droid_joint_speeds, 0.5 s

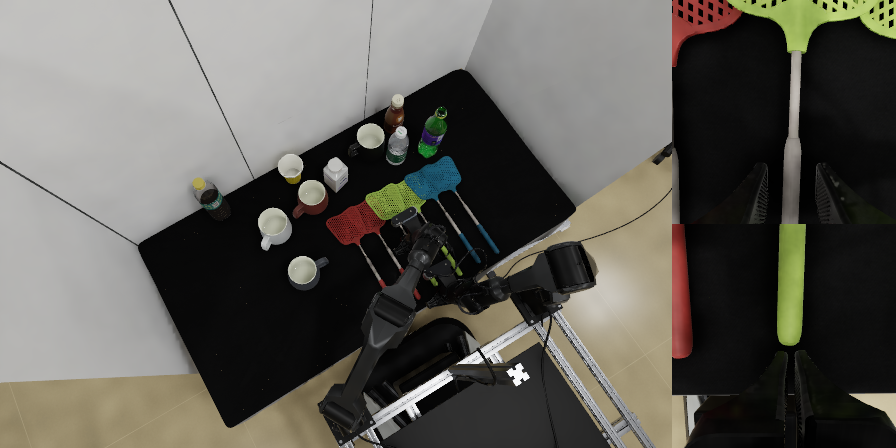R joints 73 99 -33 -37 27 104, 133 -93 19, 28 1 -96, 0 -100 -1, 4. L joints -60 137 -106 17 55 -69, 299 -95 14, 24 -1 -97, 2 -100 2, 27. Camera 85 254 1362, 26 -13 -96, -49 -87 -1

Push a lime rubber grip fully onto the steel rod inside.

[0.00, -0.16, -0.05, 0.20, 0.18, -0.22, 0.96, -0.01, -0.06, -0.07, -0.02, 0.12, 0.04, 0.73]
